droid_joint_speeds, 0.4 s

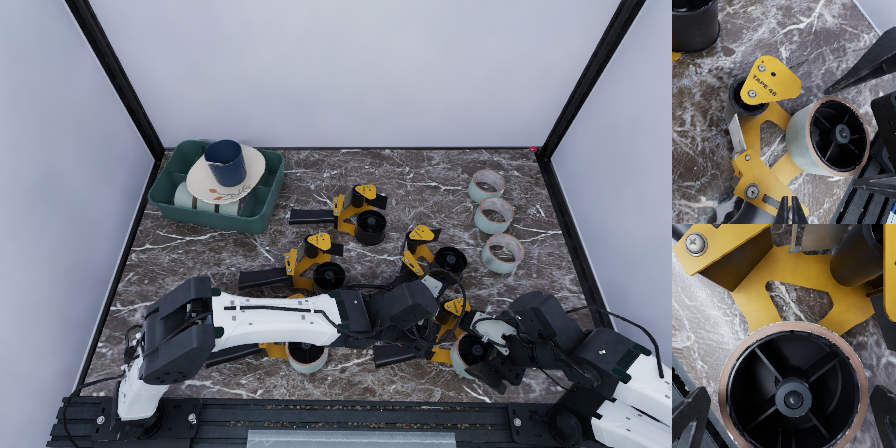R joints 42 40 21 -41 -11 -15, 124 -252 65, 26 46 -85, 84 -54 -4, 94. L joints -77 123 93 -16 -1 -36, 150 -154 103, 19 -67 -72, -66 -63 41, 2. Camera -121 12 860, 57 3 -82, 2 -100 -2

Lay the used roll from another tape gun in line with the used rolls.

[0.00, 0.02, -0.10, 0.11, 0.00, 0.00, 0.00, 0.00, 0.03, -0.06, 0.09, 0.00, 0.00, 0.97]
